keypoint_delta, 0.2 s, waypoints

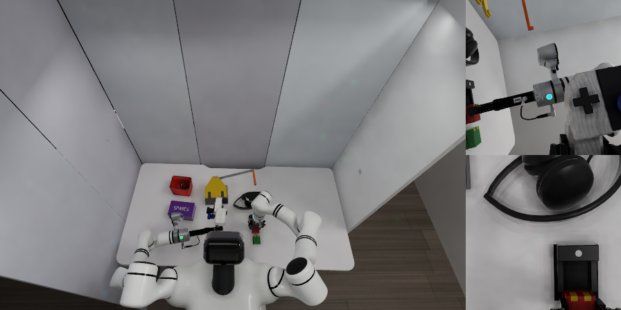R 140 1304 446, 0 100 -2, 100 0 3, 34. L -42 1118 373, 99 -5 16, -1 -97 -23, 37. Camera 1337, 1 82 57, 100 -1 0

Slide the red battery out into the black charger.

R500501505503500502494500502 L500500500501536509499464491
